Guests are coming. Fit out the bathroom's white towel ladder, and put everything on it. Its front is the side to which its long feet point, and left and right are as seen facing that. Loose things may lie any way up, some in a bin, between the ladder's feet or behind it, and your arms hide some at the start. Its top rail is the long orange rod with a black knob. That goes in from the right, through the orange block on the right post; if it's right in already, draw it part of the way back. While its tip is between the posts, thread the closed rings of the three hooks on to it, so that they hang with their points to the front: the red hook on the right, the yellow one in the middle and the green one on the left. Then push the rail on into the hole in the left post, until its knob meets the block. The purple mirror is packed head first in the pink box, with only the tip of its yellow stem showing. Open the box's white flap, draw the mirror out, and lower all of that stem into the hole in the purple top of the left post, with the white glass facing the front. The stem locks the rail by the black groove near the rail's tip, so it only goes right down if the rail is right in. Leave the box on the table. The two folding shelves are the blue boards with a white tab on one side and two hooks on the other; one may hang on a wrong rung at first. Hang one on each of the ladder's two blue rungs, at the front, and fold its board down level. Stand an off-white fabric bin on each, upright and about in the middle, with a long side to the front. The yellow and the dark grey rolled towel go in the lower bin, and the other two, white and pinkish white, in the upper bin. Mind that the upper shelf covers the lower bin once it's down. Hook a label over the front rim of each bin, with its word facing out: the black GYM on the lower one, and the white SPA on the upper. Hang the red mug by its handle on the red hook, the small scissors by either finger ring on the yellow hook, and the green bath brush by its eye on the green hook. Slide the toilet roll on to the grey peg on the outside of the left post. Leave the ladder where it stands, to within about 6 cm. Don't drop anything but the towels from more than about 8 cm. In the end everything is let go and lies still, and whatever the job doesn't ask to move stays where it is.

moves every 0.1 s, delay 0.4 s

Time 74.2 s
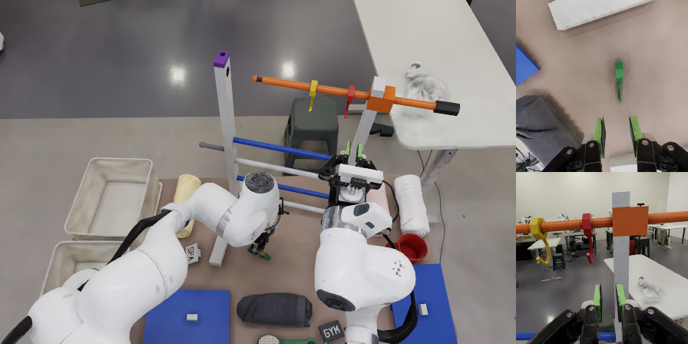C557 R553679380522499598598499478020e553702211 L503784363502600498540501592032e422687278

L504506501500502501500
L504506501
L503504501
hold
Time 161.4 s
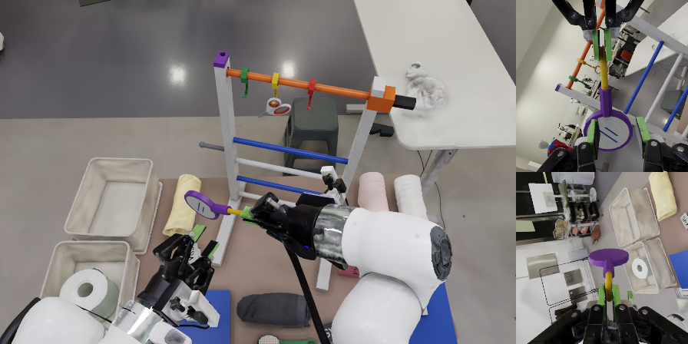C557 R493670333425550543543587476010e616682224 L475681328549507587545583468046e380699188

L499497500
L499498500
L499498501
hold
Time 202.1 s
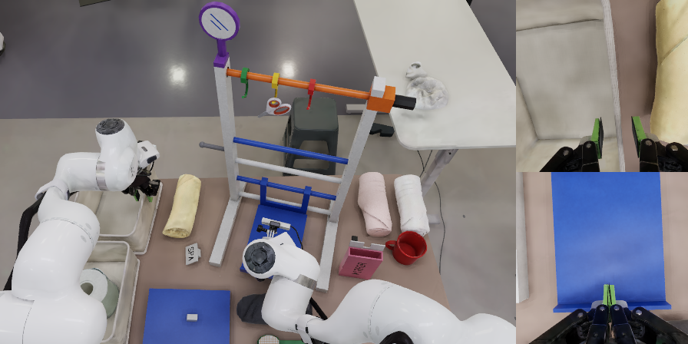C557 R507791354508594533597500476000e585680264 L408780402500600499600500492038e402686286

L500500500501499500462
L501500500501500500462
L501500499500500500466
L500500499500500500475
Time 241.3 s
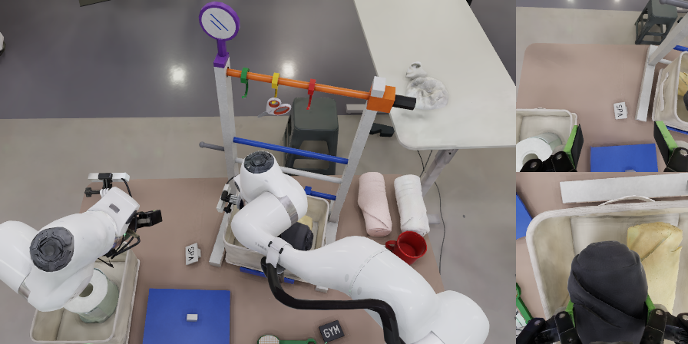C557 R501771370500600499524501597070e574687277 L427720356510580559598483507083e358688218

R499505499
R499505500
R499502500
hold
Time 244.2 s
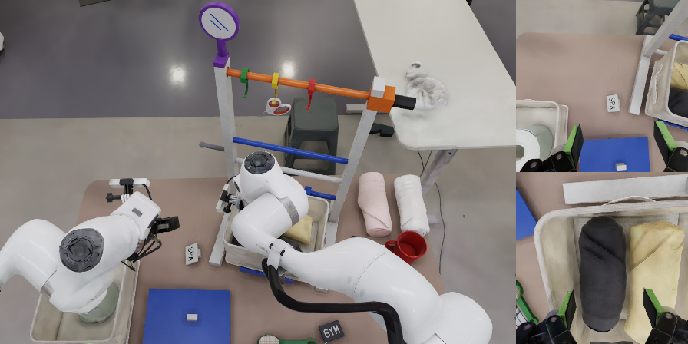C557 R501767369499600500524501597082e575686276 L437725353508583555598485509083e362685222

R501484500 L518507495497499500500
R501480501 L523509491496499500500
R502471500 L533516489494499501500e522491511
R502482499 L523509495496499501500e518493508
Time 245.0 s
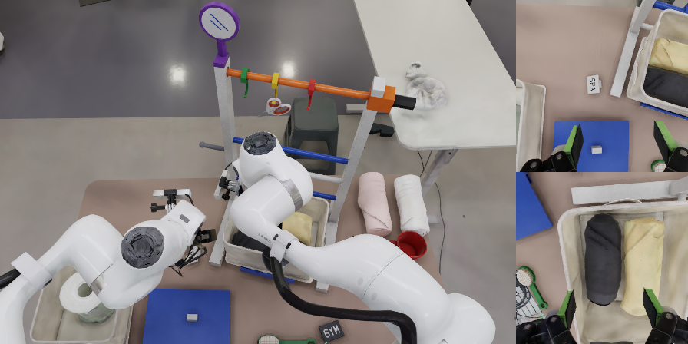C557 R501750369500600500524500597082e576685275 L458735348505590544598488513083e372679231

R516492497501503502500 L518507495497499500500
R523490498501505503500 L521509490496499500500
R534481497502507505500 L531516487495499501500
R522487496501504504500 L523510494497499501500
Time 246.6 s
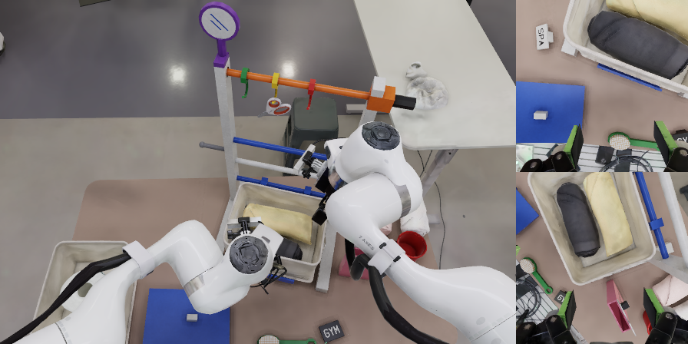C557 R542726365484598512553499585082e605677251 L497756333501597526598494521083e398674248

R519493495502504502500 L518508493497499500500
R524491496503506503500 L521510489497498500500
R534485492504507504500 L530517485496498501500
R523489492503505503500 L522512491497499501500
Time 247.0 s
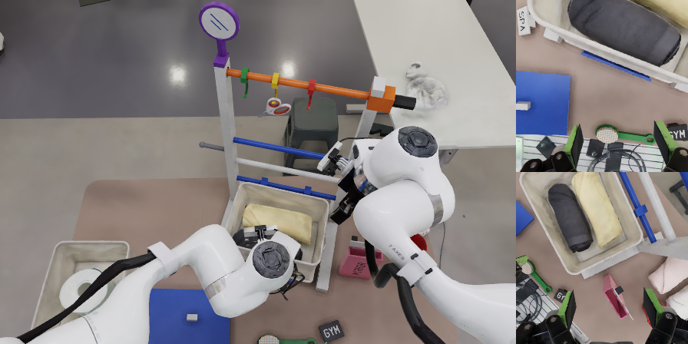C557 R551721363481597517560498580082e611677244 L505760329500598522597495522083e405675252

R519493495503505502500 L518508492497499500500
R524491496504507503500 L521509488497499500500
R533486491505508504500 L529516484496499500500
R523490491503505503500 L521512491497499500500
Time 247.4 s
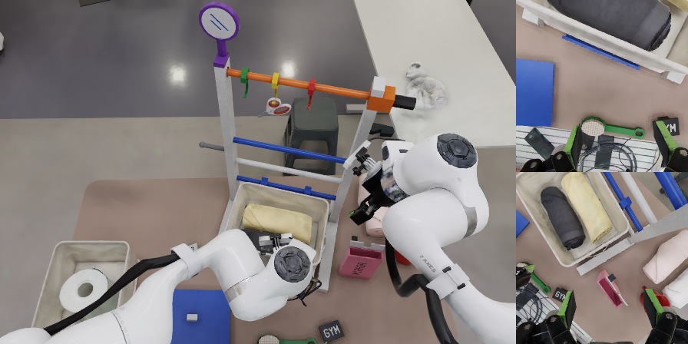C557 R563716361478595523567498574082e617679235 L516767324500599517597496525083e413677256

R519493494503505502500 L518509492497499500500
R524491495503506503500 L521510488497498500500
R534486490505507504500 L530517484496498501500
R522491491503505503500 L521512490
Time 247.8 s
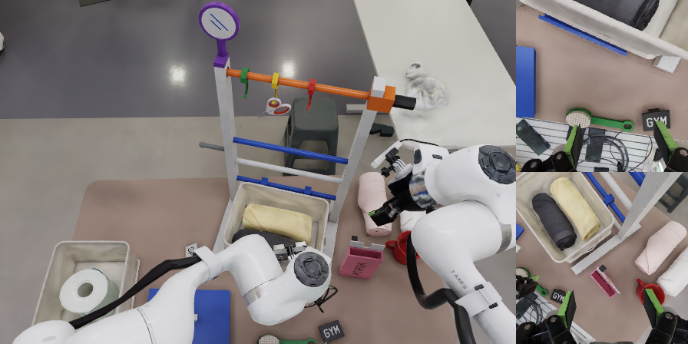C557 R573712358476593529574498567082e621682228 L524771320499599513597497526083e419679259

R519494493503505502500e499507483 L518508491498499500500
R524492493504507503500 L520509487497499499500
R532487488505508504500 L527516484496499500500
R521491489504505503500 L521514491
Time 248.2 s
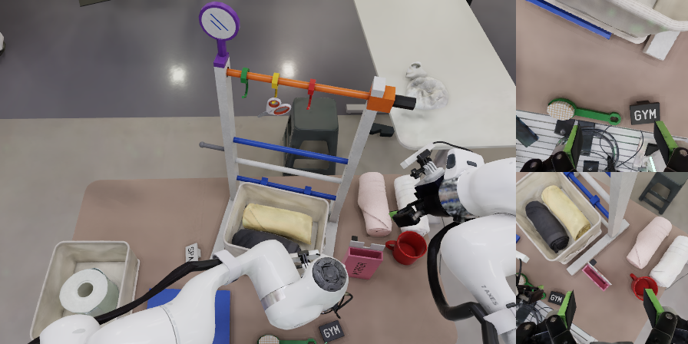C557 R585707355475590536580498560082e624685219 L534778315499600508596498528083e428683262

R515495495502504502500 L516507493498499500500
R515496497502504501500 L512504491
R516494494503504502500 L513507491498499500500
R512495494503503501500 L512508494
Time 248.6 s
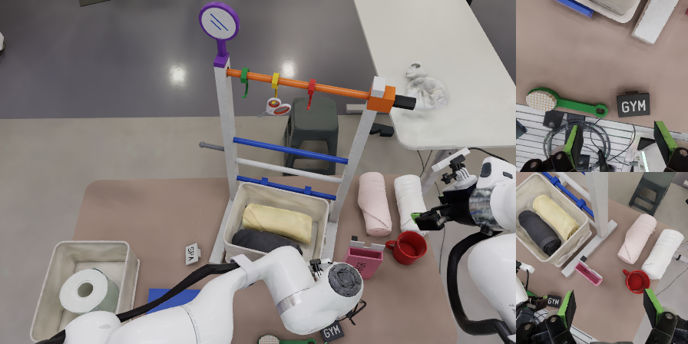C557 R595703351474586544585499552082e625689212 L542783311500600504595499530083e434687264

R509497497502503501500 L510504496
R507497498 L507502495499499500500
R507497497501501501500 L506502495
R507497497501501501500 L506503497
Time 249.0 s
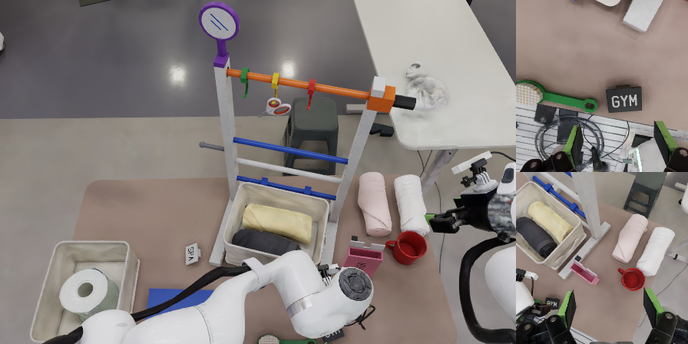C557 R601701349475584548588500547082e625691208 L548786308500600502595500531083e438690265

R507498497501502501500 L506503496
R506498497 L506503495499500500500
R504499498501501500500 L504501497
R502499499 L503500499
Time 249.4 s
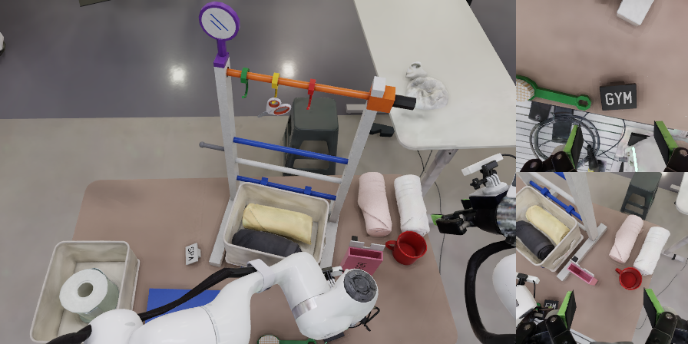C557 R604699349475583550590500544082e625693206 L550788306500600501595500532083e441692266

hold
hold
hold
hold
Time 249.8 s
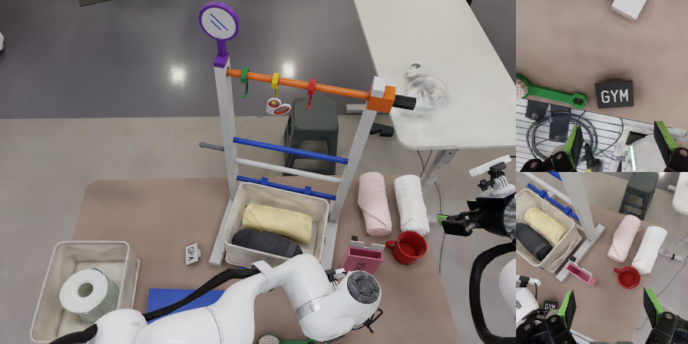C557 R606699348475582551590500543082e625693205 L552789305500600500595500532083e442693266

hold
hold
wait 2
L499514500
L499528500
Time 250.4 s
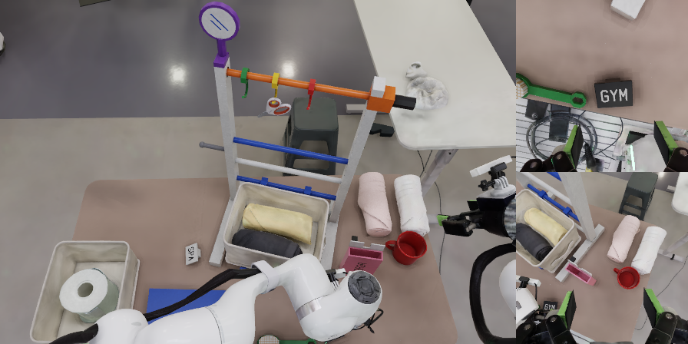C557 R607699348475582551590500543082e625693204 L552789305500600500595500532083e442693266

L500523500
L501517500
L499513500
L499521500
L500515501
L500508501
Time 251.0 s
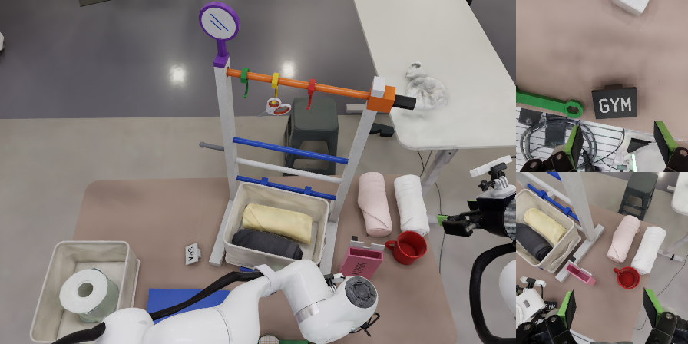C557 R607699348475582552590500543082e625693204 L552797305500600499595500532083e444695267

L499507501
L499511501
L501510501
L500504501
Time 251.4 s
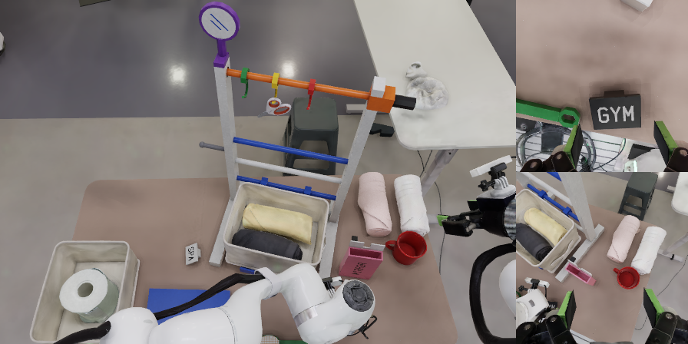C557 R607699348475582552590500543082e625693204 L552804305500600499595500532083e446697268

L500503501
L500505501
L500508501
L500507500
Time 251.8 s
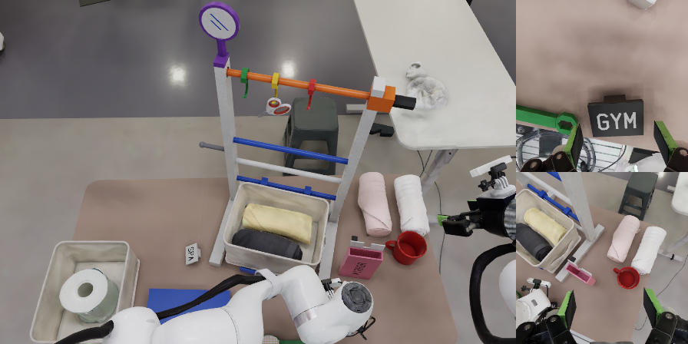C557 R607699348475582552590500543082e625693204 L552807305500600499595500532083e447698268

L499503501
hold
L499500501500500500460
L500500500500500500460
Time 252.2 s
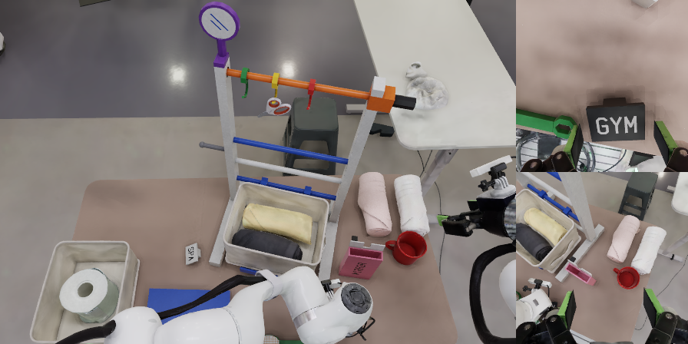C557 R607699348475582552590500543082e625693204 L552809305500600499595500532083e447698269

L500500500500500500460
L500500500500500500460
L500500500500500500460
L500500500500500500460
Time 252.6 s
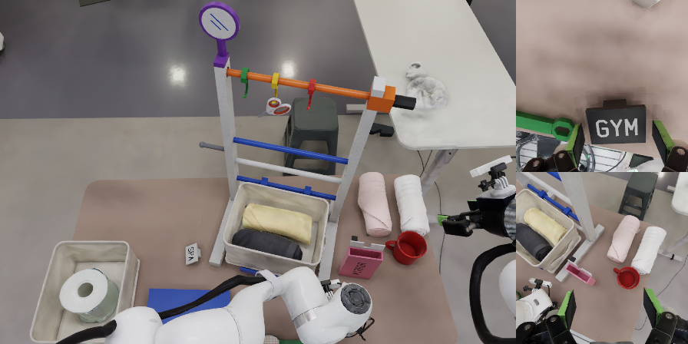C557 R607699348475582552590500543082e625693204 L552810305500600499595500532075e447698269

L500500500500500500460
hold
hold
hold
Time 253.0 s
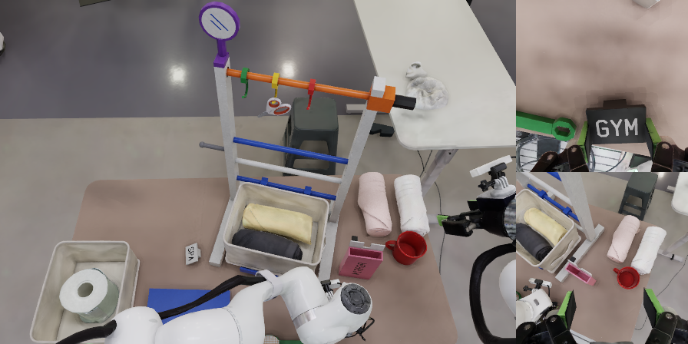C557 R607699348475582552590500543082e625693204 L552810305500600499595500532062e447698269

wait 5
R485501502498497498460 L500490500
R470502504496493496460 L500479501
R462502506494492494462 L499472501
R481499504496496497473 L499484500
R482498501497496497483 L496488502502501501490
R474500500496493497493 L493484506505502501490
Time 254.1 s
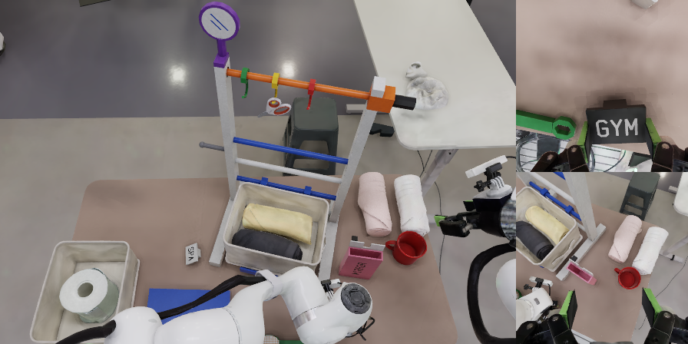C557 R603699348475583550589499546074e625693205 L552808305500600500595500532062e447698269

R461501504495492495500 L491474508507502501490
R478500506497496497500 L493484503504500500490
R481499502497496497500 L491491506507501500490
R475500499496493497500 L487490512511502501490
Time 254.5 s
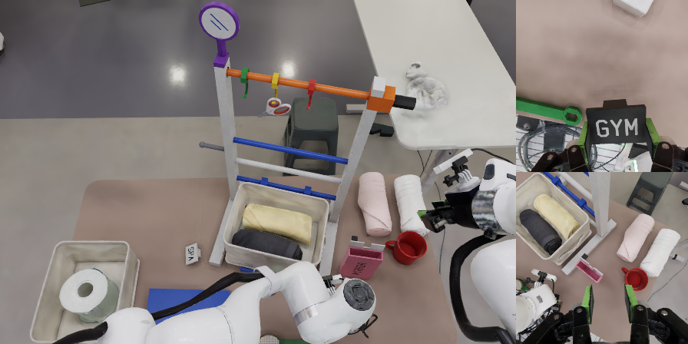C557 R592700349476587543584496554042e624689211 L552800306500600502595500531062e444695267

R462501502495492495500 L483481513513503501490
R478501505497496497500 L489487506507502501490
R481500502497496497500 L490492508507501501490
R475500499496493497500 L489489513510502501490
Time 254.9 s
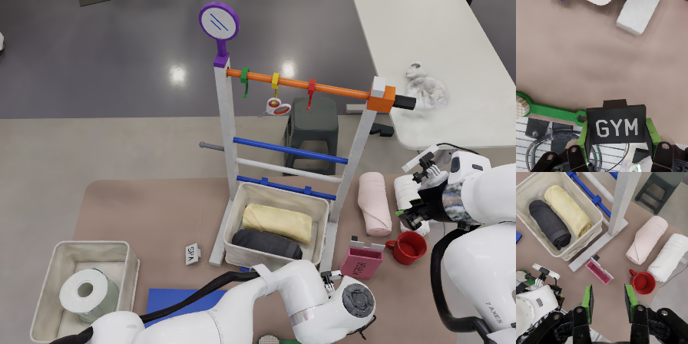C557 R580700350478590537579495561042e622685218 L548793309499599512596498528062e440691265

R462502501495492495500 L485481513513503501490
R478501504497496497500 L489488506507501500490
R481500501497496497500 L490492508507501500490
R475500498497493497500 L489489512510503501490
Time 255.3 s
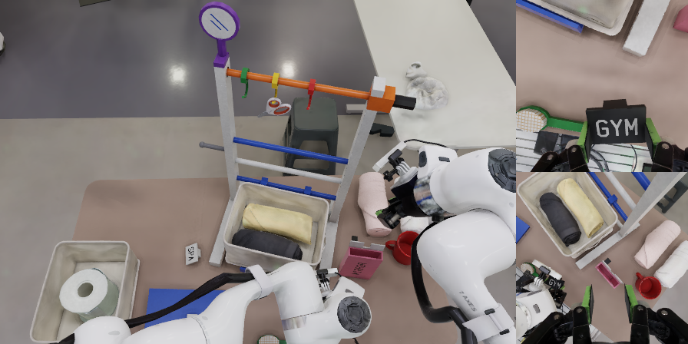C557 R571701351479593532574494567042e619683224 L544788313498597523597496525062e436688262

R462503501496492495500 L484481513513503501490
R478502504497496497500 L489488505508501500490
R481500501497495497500 L489492508507501500490
R474501498497493497500 L489489511510503501490
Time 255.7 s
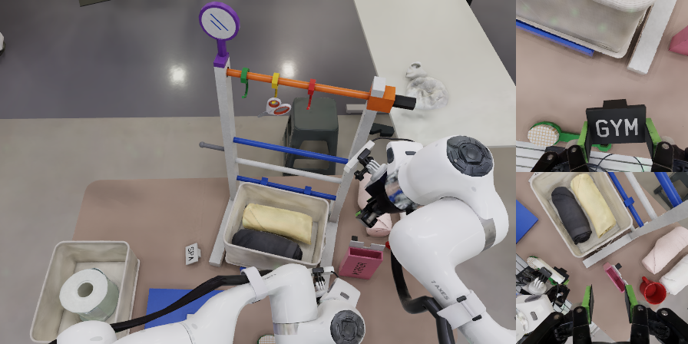C557 R558702351482595524566493575042e615680232 L538782318497592538598494521062e431684259

R462504500496492495500 L484482513513503500490
R478503503497496497500 L489488505507501500490
R482500500497496498500 L490491507507501500490
R475502497497493497500 L490488511510503501490
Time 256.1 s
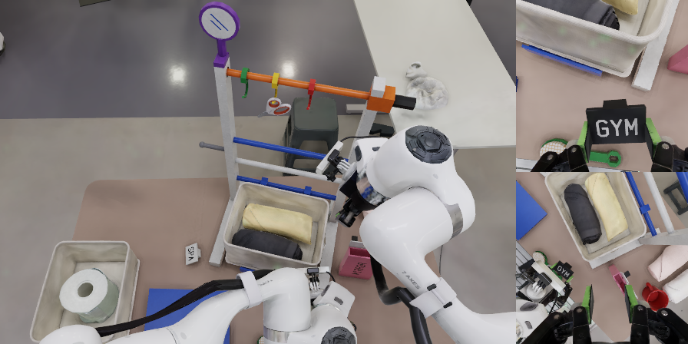C557 R547704351485597519558493581042e610678239 L533776322498586551598493516062e426681256

R462506499496492495500 L484483512513503501490
R477504503498496497500 L489489506507501500490
R482500500498495498500 L490491508507501500490
R477501496498493497500 L489488511510503501490
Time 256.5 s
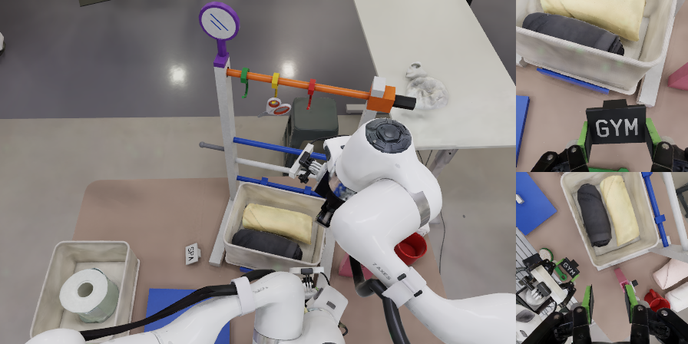C557 R536705350488598513550495586042e604677246 L529771326499578562599492512062e421679254

R463507497497492495500 L483483512513503500490
R477506502498496497500 L488489505507501500490
R482502500498495498500 L490490507507502500490
R476502496498493497500 L489488510510503501490
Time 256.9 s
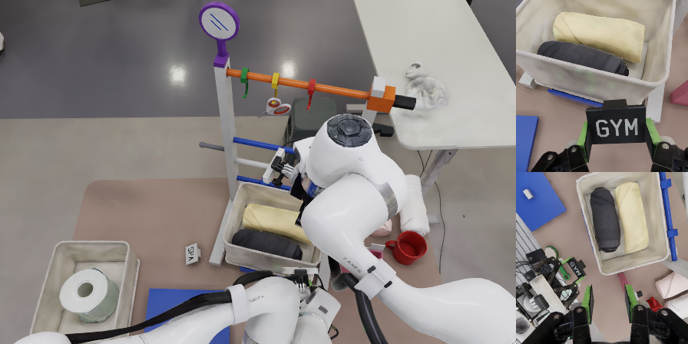C557 R525707350491599509541496591042e598677253 L524765330500569572599492508062e416677253

R463508496497492496500 L483483512513503500490
R477506501498496497500 L489490506507501500490
R483502500498496498500 L491490507507501500490
R476503495498493497500 L488487510510502501490
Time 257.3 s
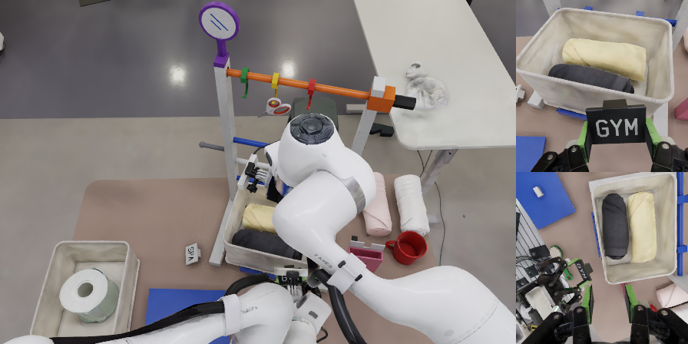C557 R514710349494600505532497595042e591678260 L519760333503559581600492503062e411676251

R463510495497491496500 L483483512513503500490
R478507500499495497500 L489490505507502500490
R497498501 L488487508509503500490
R505495498 L483480513514504501490
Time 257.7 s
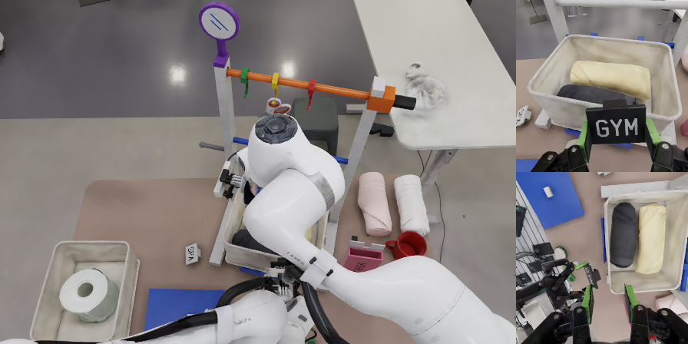C557 R503712348497600502523499597042e583681266 L514754337505547588600493499062e406675250

R501500498 L483485510511503500490
R499502500 L485487507510503500490
L488484510511503501490
L483485511512503500490
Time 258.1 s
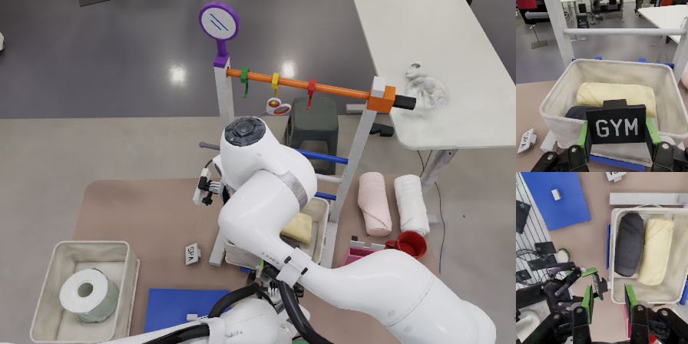C557 R496714348500600500517500599042e576684271 L509748341508533594600494493062e401675248

L490492504506502500490
L493492503505501500490
L493492505505501500490
L491492506506502500490
